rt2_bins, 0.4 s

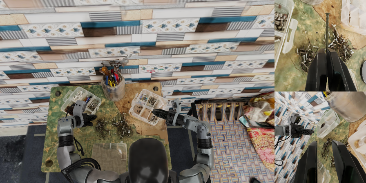R 314 -49 186, 42 89 -15, 50 -37 -78, 18. L 324 237 111, 43 -61 -67, -36 -79 50, 2. Camera -38 52 1095, 45 -2 -89, -3 -100 1

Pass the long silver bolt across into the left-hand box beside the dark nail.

0 128 128 128 128 128 128 199 131 142 124 156 133 125 255
